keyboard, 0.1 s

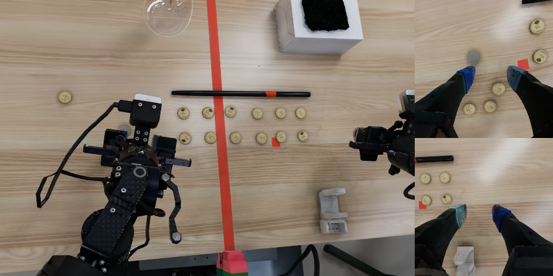R 452 608 166, 0 87 50, 100 0 0, 33. L 31 658 145, 5 86 51, 100 0 -10, 44. Camera 701, 22 95 22, 97 -23 0

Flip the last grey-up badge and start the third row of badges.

L> a4 f1
